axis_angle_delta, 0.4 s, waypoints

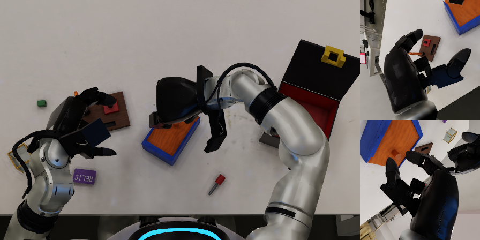R 292 -5 69, 12 1 -99, -25 97 -2, 25, tips 5 68 131, 3 102 127, -40 44 61. L 266 119 119, 4 -76 -65, -100 -4 -1, 88, tips -10 -32 131, -11 -137 134, -41 -42 56. Camera 0 -15 874, 34 0 -94, -2 -100 -1

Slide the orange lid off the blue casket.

right position: 0.6 0.4 -2.1; rotation: 0.54 -0.13 -0.83 1.5; gripper: 3.2; thumb: 0.0 0.0 0.0; index: 0.0 -0.1 0.0
left rotation: -0.34 0.92 0.20 0.1; gripper: 9.4; thumb: 0.0 -0.1 0.0; index: 0.0 0.1 0.0
